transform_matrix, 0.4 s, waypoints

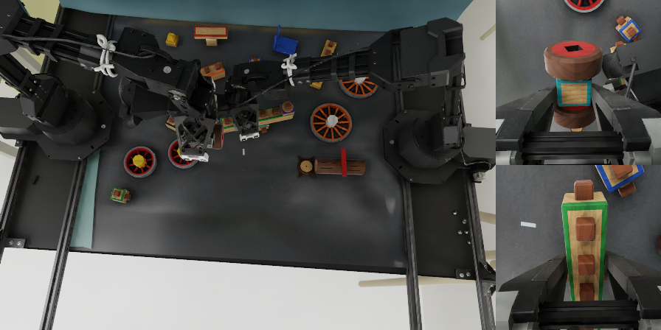R 27 14 55, 0 0 -100, 95 31 0, 31. L -78 84 218, 2 -1 -100, 100 0 2, 31. Camera -307 -14 811, 27 1 -96, 7 -100 1
right matrix: -0.306 0.952 -0.001 0.027 0.952 0.306 -0.003 0.014 -0.002 -0.001 -1.000 0.055; gripper: 0.031
left matrix: -0.002 1.000 0.017 -0.078 1.000 0.002 -0.012 0.084 -0.012 0.017 -1.000 0.218; gripper: 0.031

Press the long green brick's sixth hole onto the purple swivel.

right matrix: -0.294 0.956 -0.003 0.027 0.956 0.294 0.002 0.014 0.003 -0.002 -1.000 0.042; gripper: 0.000
left matrix: -0.001 1.000 0.019 -0.078 1.000 0.001 -0.015 0.084 -0.015 0.019 -1.000 0.218; gripper: 0.000
